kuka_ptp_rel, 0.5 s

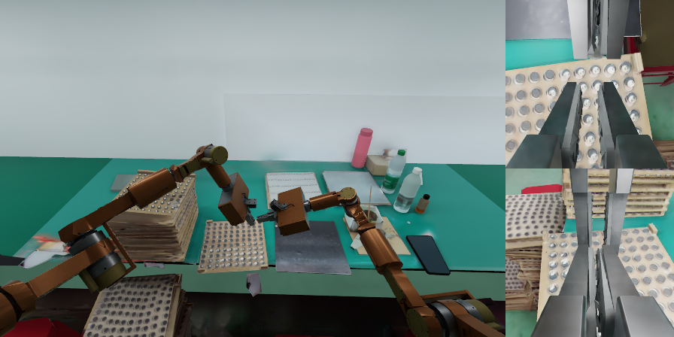R joints 155 -90 -78 -44 64 82 -80, 739 -25 174, 7 90 -42, 100 -7 0, 0. L joints 5 95 -51 -39 -66 80 49, 744 8 160, -4 -46 -88, -100 7 0, 7. Base. Camera 158 0 742, 84 0 -54, 1 -100 0

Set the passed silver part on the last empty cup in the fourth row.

R: PTP_REL {A1 0.81, A2 -0.49, A3 -0.16, A4 1.42, A5 -0.27, A6 -0.86, A7 -0.39}
L: PTP_REL {A1 0.00, A2 0.02, A3 0.00, A4 0.06, A5 -0.02, A6 0.00, A7 0.00}
L: GRIP(5.0)
